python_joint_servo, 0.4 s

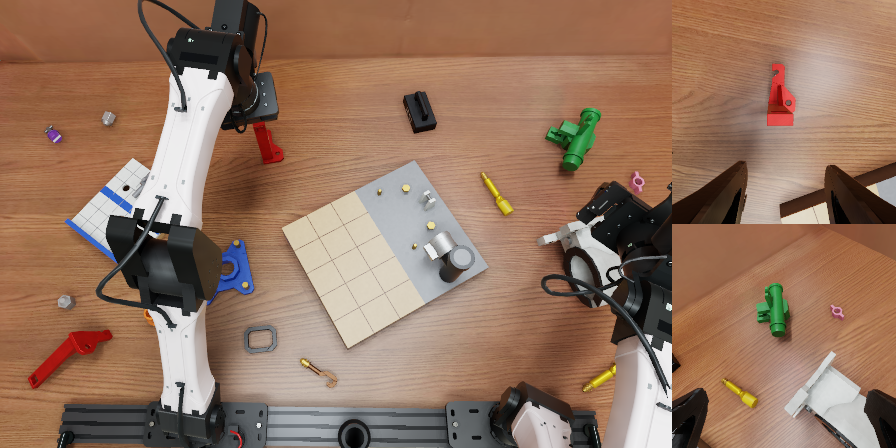R joints -27 55 51 -32 -3 13, 286 -384 260, 74 -34 -58, -53 -82 -20, 94. L joints -8 128 133 -78 0 -20, 486 169 196, 29 -4 -95, 16 -98 9, 45. Camera 25 33 888, 36 0 -93, 0 -100 0
right.servo_j([-0.476, 0.954, 0.896, -0.563, -0.045, 0.235])
right.gripper.move(0.094)
left.servo_j([-0.145, 2.226, 2.313, -1.355, -0.002, -0.343])
left.gripper.move(0.045)

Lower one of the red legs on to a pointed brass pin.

left.servo_j([-0.164, 2.270, 2.251, -1.310, -0.081, -0.349])
